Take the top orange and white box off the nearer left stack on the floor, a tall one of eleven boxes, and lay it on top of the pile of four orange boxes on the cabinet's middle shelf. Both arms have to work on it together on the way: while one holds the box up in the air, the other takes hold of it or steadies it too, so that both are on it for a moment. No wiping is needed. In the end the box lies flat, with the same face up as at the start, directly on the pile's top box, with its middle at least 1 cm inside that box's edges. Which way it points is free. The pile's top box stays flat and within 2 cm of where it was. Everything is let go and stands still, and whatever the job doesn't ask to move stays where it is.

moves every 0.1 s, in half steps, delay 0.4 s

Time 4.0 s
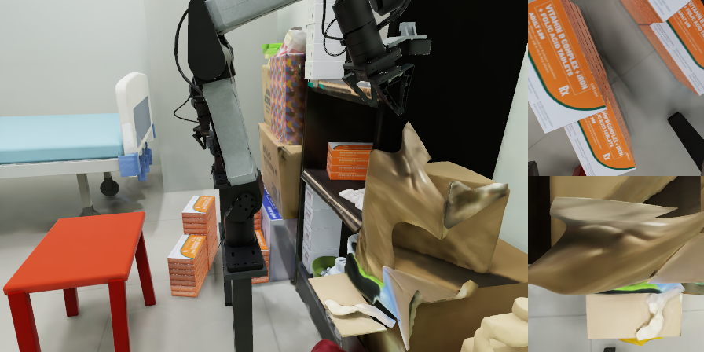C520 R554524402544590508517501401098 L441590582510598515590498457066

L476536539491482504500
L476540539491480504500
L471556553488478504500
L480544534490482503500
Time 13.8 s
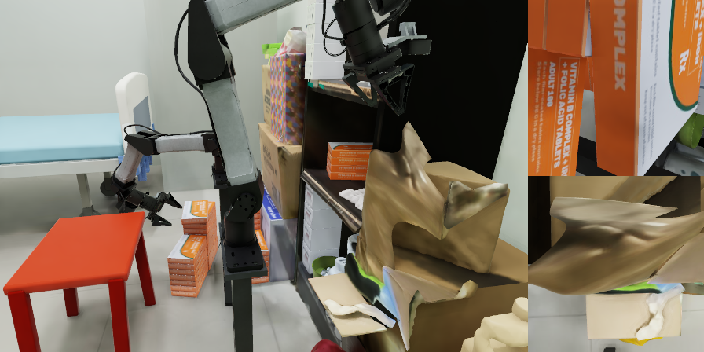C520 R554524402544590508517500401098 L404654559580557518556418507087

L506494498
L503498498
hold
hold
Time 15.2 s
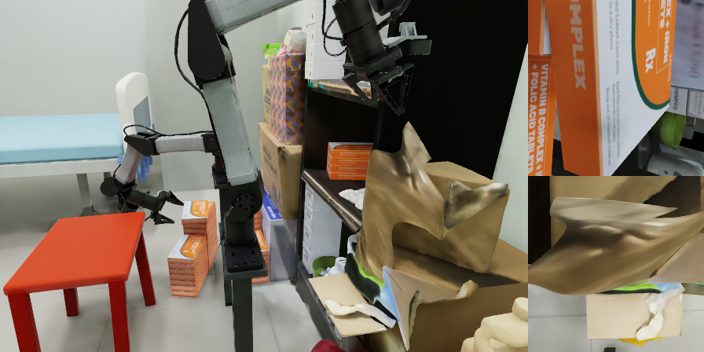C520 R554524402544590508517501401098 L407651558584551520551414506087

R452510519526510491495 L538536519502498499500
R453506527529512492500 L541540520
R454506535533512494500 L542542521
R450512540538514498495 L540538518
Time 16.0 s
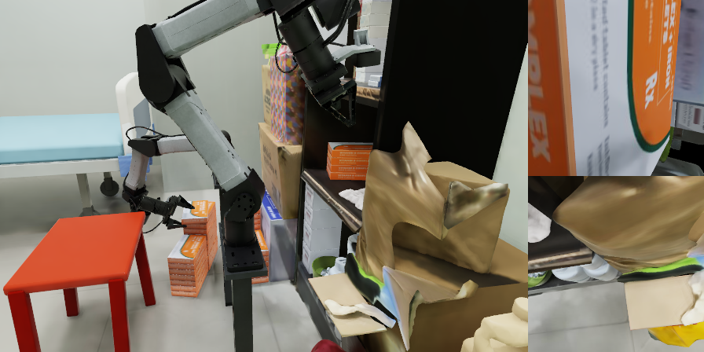C520 R535528406553583518507517402090 L419656560587544521544411506087

R482504554544518510500 L489478513502498506493
R486498552544520510495 L484464516502498506487
R488496553543520509495 L481454518503498510489
R491496553543520509495 L481452521503498510486
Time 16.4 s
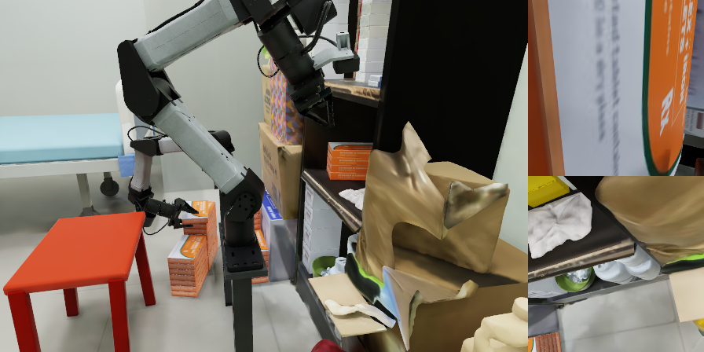C520 R528529413554579529500534406085 L423659560587544522544410507059

R493496552543520509500 L486454522503498510491
R494496546541524510500 L482474520503500510480
R497494544540526508500 L480492517503500510484
R499492543540526508500 L477498516503500508472
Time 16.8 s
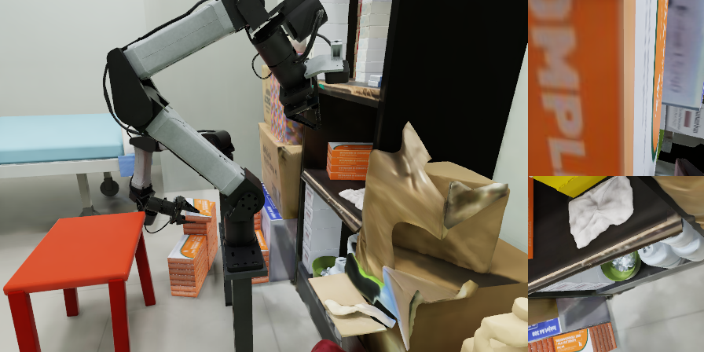C520 R524530422552575540493551414080 L425654560588543522542410508042

R502492540540528508500 L479494515503500508477
R510488525531526505500 L480484514502500506482
R517488510520522500500 L488474511501500504482
R520486498510518497500 L490444514498500511482
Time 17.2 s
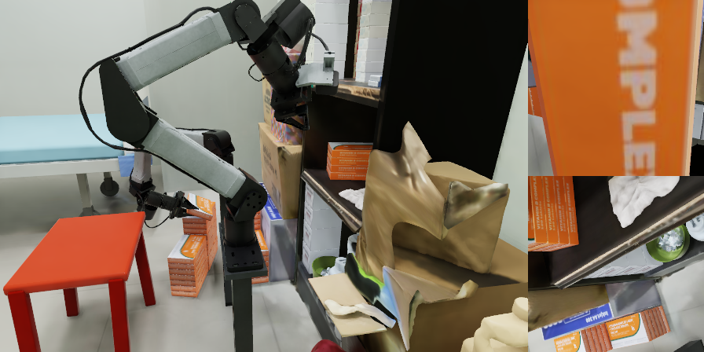C520 R520532431549570552485566426079 L425650561587544522544410507022

R518490497507512495500 L490418520496500518490
R512492496504508495500 L484408526496502525490
R509494499502506496500 L474436529497502527490
R506496498 L477456523497502524490
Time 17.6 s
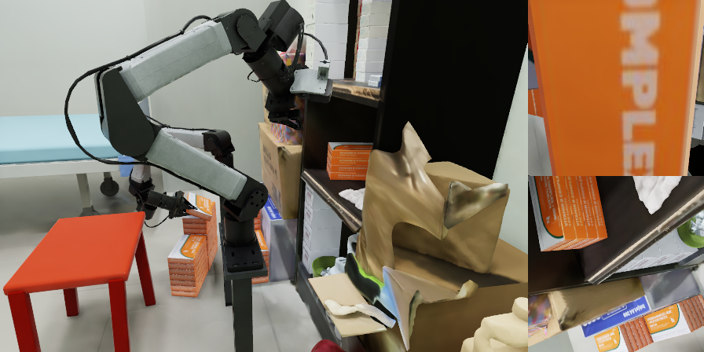C520 R519532436550565557477574436079 L425649561587544522544410508020

R504498499 L486468515494502519490
L493466510494502516490
L488464514496502518490
L482468516498502518490
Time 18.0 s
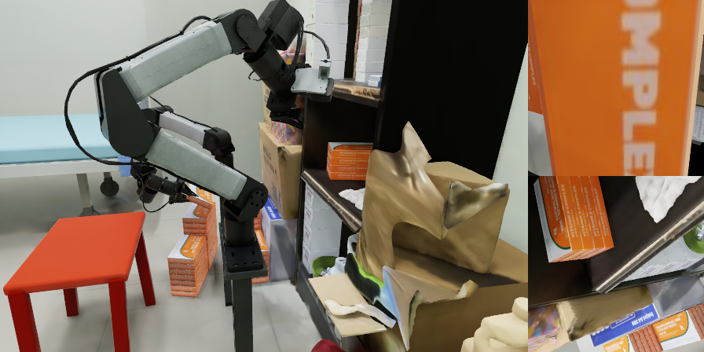C520 R521531435553564556475575439079 L425636563584551520550414509020

L483474514499502516490
L485480513499502513490
L488480511499502513490
L487478512499502513490
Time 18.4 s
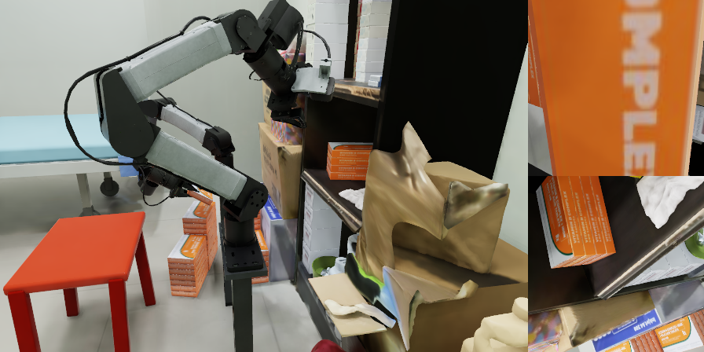C520 R521531435554563556475575439079 L427631563582555518553416512020

L487476512499502513490
L483482514500500514490
L487488512501500512490
L487492512500500510490
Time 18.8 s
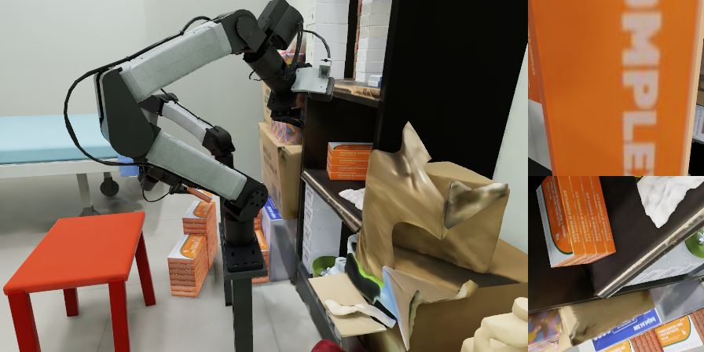C520 R521531435554563556475575439079 L427628563580557517555418513020

L484494512501502509490
L484494512503502510490
L484494512503502510490
L484494512504502509490
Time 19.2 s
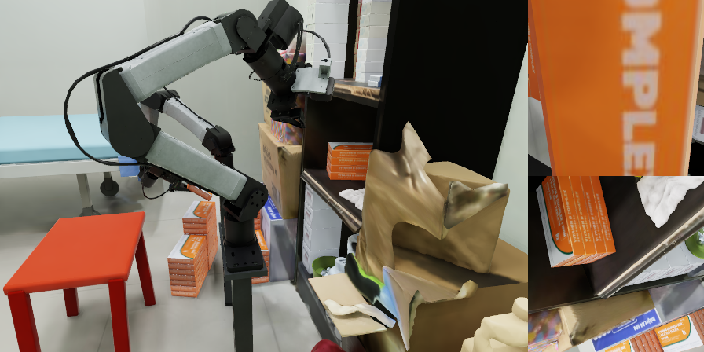C520 R521531435554563556475575439079 L427626563579558517557419514020

L489496508502500506490
L493500505
L497502502
hold
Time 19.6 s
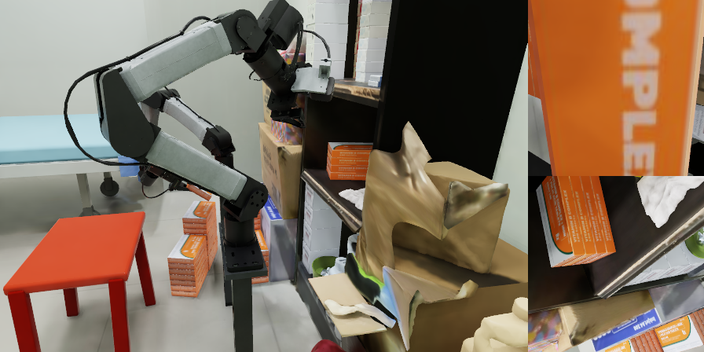C520 R521531435554563556475575439079 L426626564578560516559420513020

hold
hold
hold
L524484503500502510490
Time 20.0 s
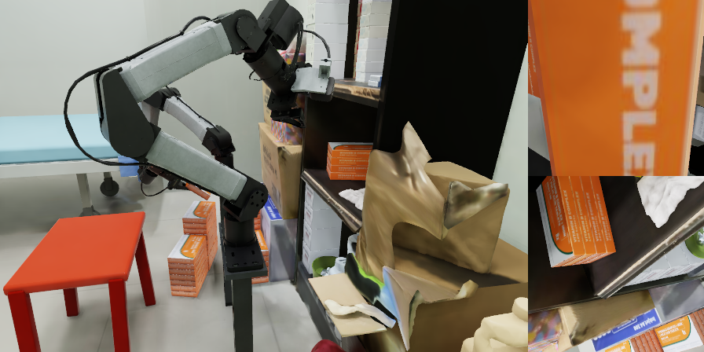C520 R521531435554563556475575439079 L425626565577561517560421513020

L549466507497502520490
L566450509495502528490
L539466514499500523490
L530476515499496526490
L538480512497494527490
L559468507494496529490
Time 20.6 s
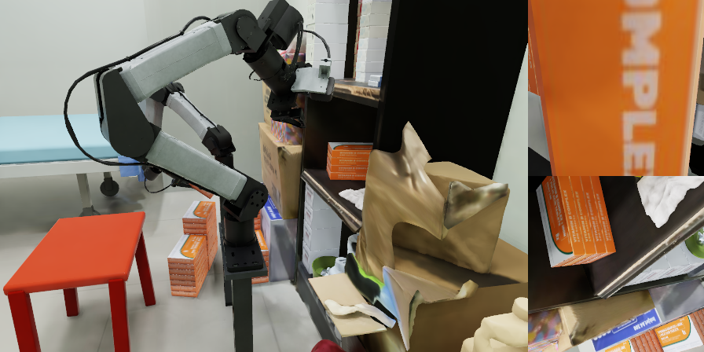C520 R521531435554563556475575439079 L431622565574565514564424513020

L539474514496498522490
L532476517499496526490
L537478513497492527490
L557466508494494529490
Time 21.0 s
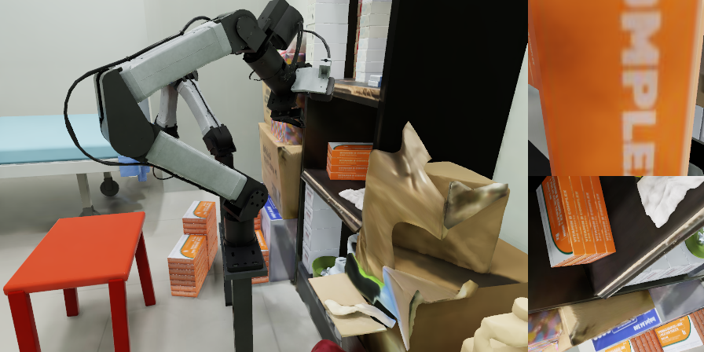C520 R521531435554563556475575439079 L439615566565575512574433512020

L539474514496494522490
L532474517497492524490
L537476510494490526490
L555464508494492529490
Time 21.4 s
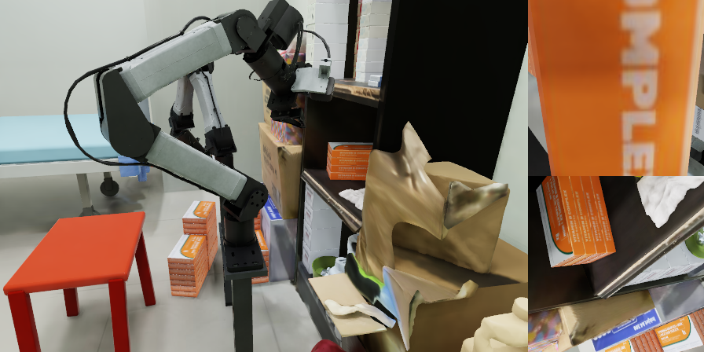C520 R521531435554563556475575439079 L448608567555583509582444511020

L536474509496492522490
L530472501495486521490
L533472488491484521490
L552458483491488526490
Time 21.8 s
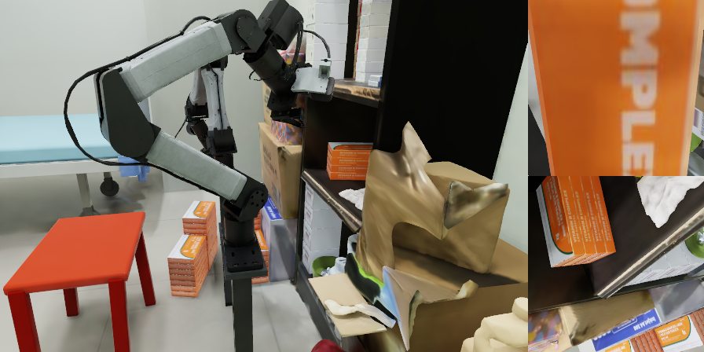C520 R521531435554563556475575439079 L457602569544590507589456509020

L535470490494488519490
L525470480493482517490
L522468472492478516490
L536452467496482518490
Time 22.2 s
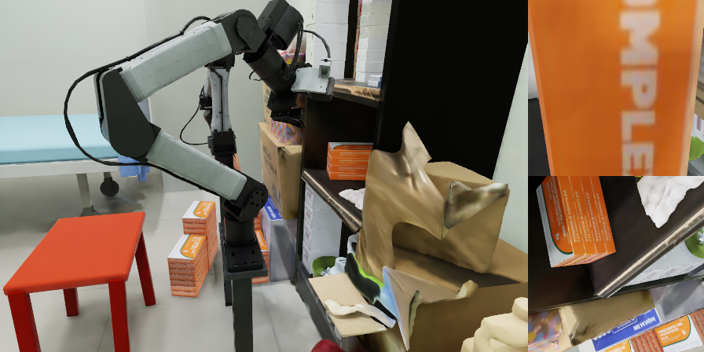C520 R521531435554563556475575439079 L465595569533594507594466509020

L522464479499484513490
L515464472498480511490
L511462467499478508490
L521448458503480508490
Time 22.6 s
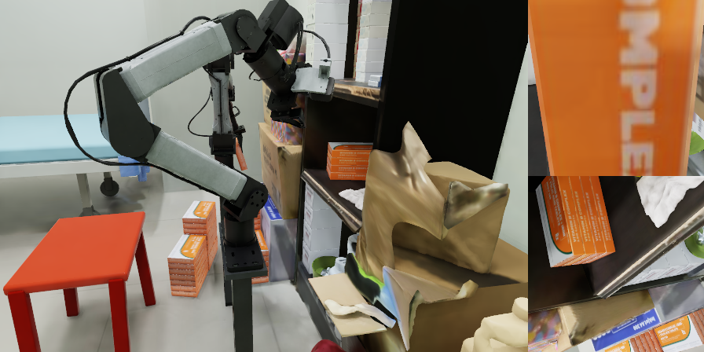C520 R521531435554563556475575439079 L471590566526596505596473512020

L513460473503482505490
L510462469501480504490
L508462463500478503490
L514450451504480499490
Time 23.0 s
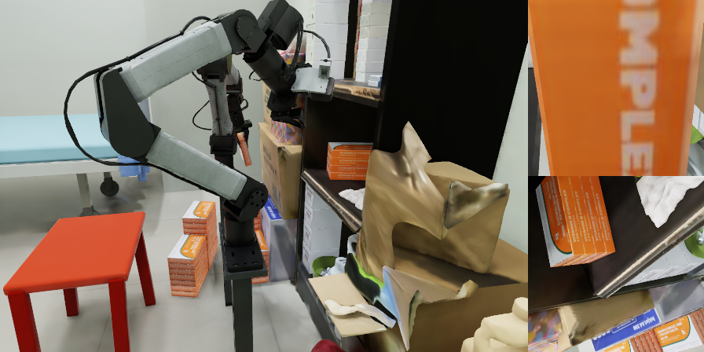C520 R521531435554563556475575439079 L478582558522598505596478516020

L508458470506482498490
L508458470502482499490
L513458463499484498490
L521450453500486497490
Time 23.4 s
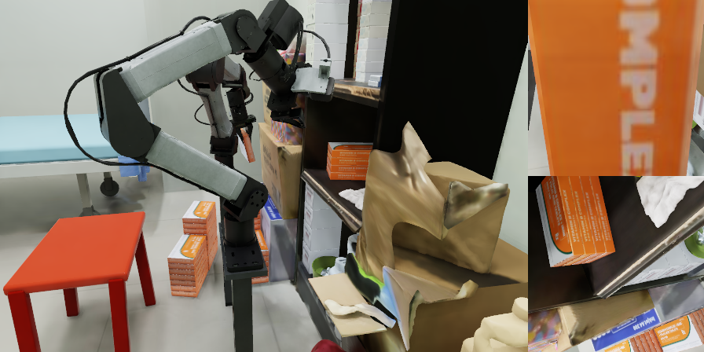C520 R521531435554563556475575439079 L481575550521598506595478521020

L513460471503486498490
L511458470502486496490
L513458466498488497490
L522448455500494493490
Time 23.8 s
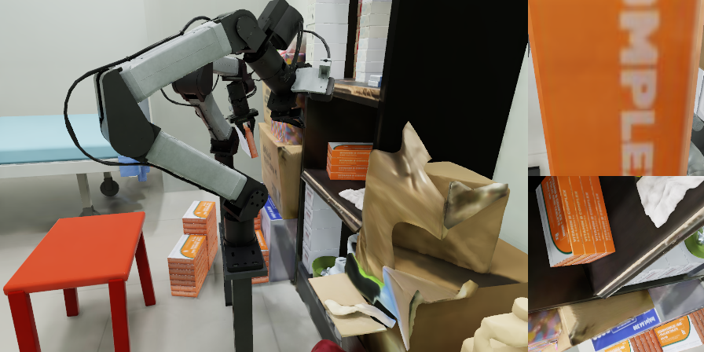C520 R521531435554563556475575439079 L484569541523597507594476524020

L519458474501490494490
L519460474499490491490
L523458471496494491490
L533446457497502485490
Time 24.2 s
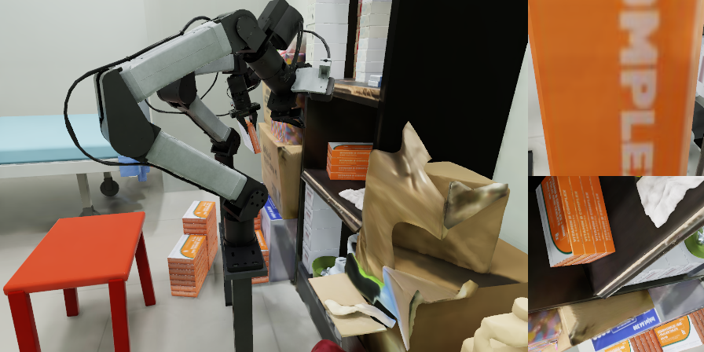C520 R521531435554563556475575439079 L486562532526596505594473523020

L527456476499498488490
L530458476495498486490
L535456473494500485490
L540452464492510481490
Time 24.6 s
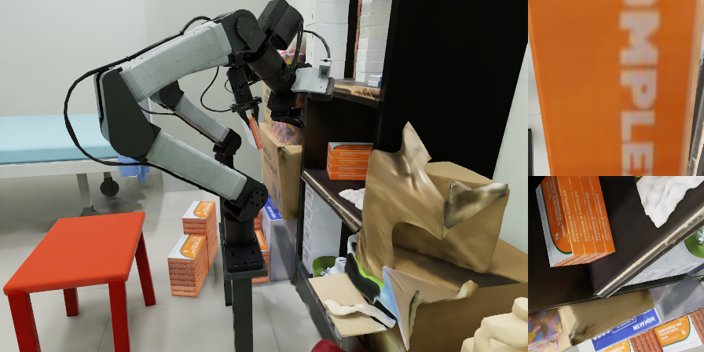C520 R521531435554563556475575439079 L488557524529596501594472520020

L549446458489512478490
L553444454487512478490
L555448456489512478490
R495500506508498501500 L562444453487512475490
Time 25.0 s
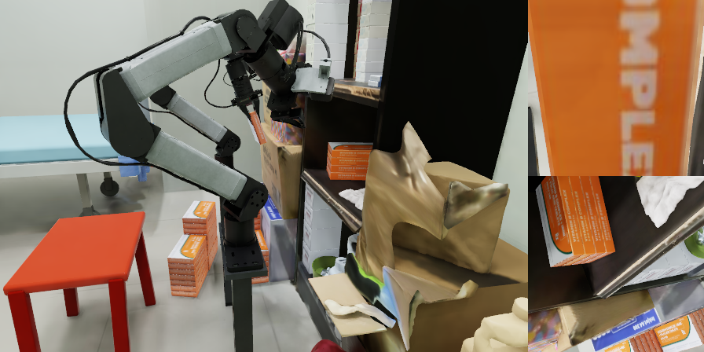C520 R521531435554563556475575439079 L490551516533594494594468514020

R489500513516496501500 L566442448487514472490
R489500515518496502500 L565446453487512472490
R488494521524498500500 L569446446486512466490
R489488525530498501500 L572446439484512460490
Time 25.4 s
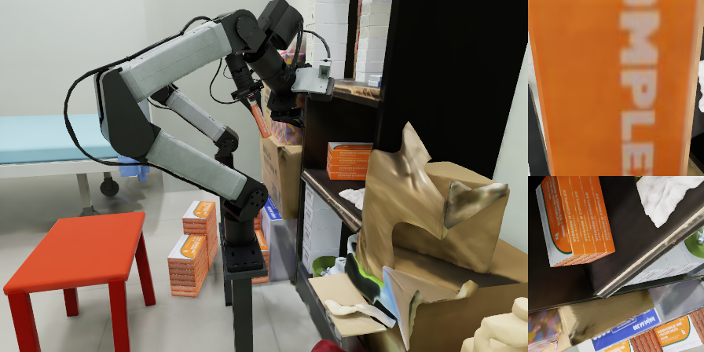C520 R521531435554563556475575439079 L493543506538591482592462502020

R494488522526498499500 L566452448487510465490
R493484525529498499500 L569454448487506458490
R491484529532496500500 L569460446487504450490
R486484532536496502500 L568468437485506442490
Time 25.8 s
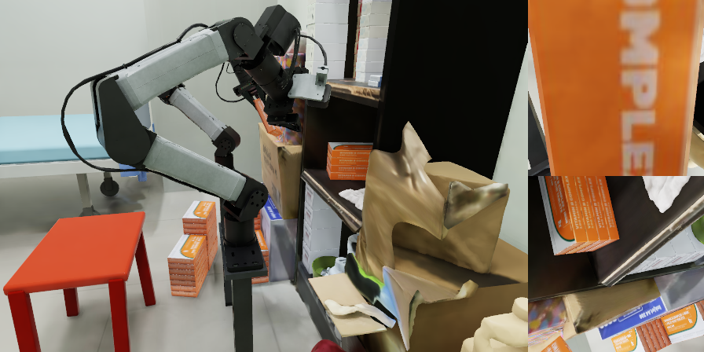C520 R519533436551562560475577442079 L496538499542587472589455495020

R484482533538496502500 L568470437483500436490
R493478525530498501500 L571468442481494432490
R500476514522500499500 L573462443479490429490
R507476510515502497500 L572458446476486429490
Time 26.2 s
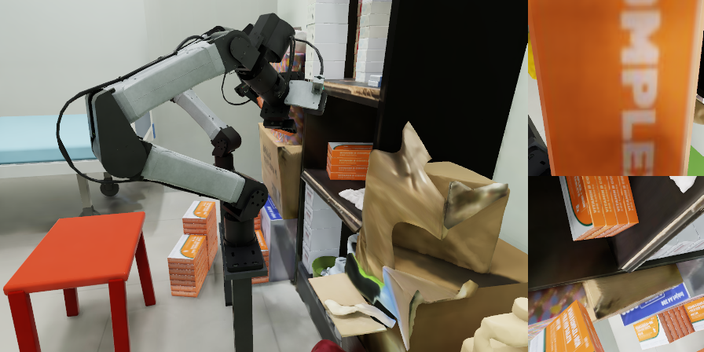C520 R516534439549555567475583450079 L499535490548579462582444486020

R506480508510502497500 L568452444472486427490
R505484507509502496500 L565448443470488428490
R505484504508502497500 L561444444469488426490
R504488502505502497500 L556436448470490428490
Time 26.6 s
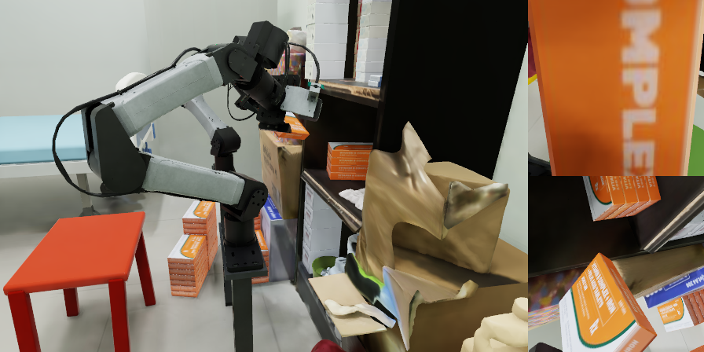C520 R514534443546548575475588459079 L501539480560564453563425480020

R503492500 L547432452469492433490
R503494500 L542424463470492441490
L533422477472490454490
L528428480475492459490
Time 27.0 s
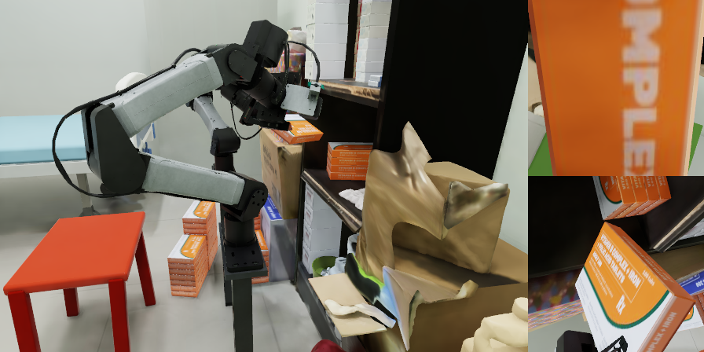C520 R514532444546545576475589462079 L505544471573545448542411481020

L523438481479492464490
L520454480481494467490
L518458480482496468490
L517454483481496467490
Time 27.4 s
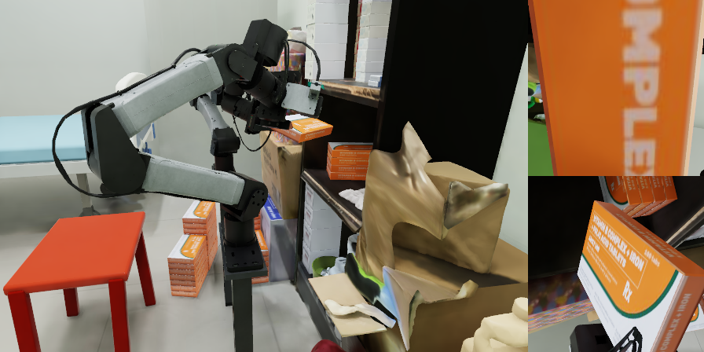C520 R514532444547544577476590463079 L509542466579526445523403487020

L516450484480496468490
L512448489480496472490
L509446496481494477490
L508446501482494481490
